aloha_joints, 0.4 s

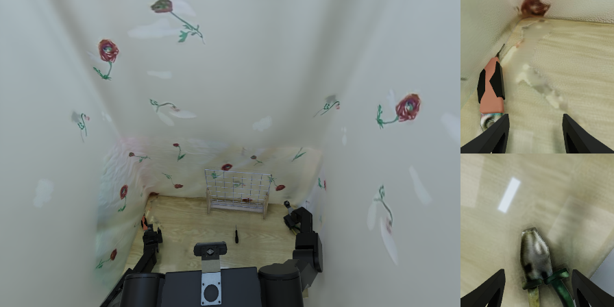R joints -27 30 3 -39 -12 42 53, 450 -439 47, 18 8 -98, 39 -92 0, 59. L joints 5 -32 -30 67 43 21 3, 434 398 52, 86 21 -48, 18 -98 -9, 47. Camera -113 -55 1347, 66 -2 -75, -4 -100 -1
[0.084, -0.564, -0.521, 1.162, 0.744, 0.370, 0.046, 0.47, -0.468, 0.529, 0.061, -0.686, -0.217, 0.730, 0.924, 0.59]

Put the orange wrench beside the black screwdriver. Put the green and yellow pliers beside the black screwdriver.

[0.092, -0.540, -0.434, 1.130, 0.781, 0.364, 0.009, 0.48, -0.468, 0.529, 0.061, -0.686, -0.217, 0.730, 0.924, 0.59]
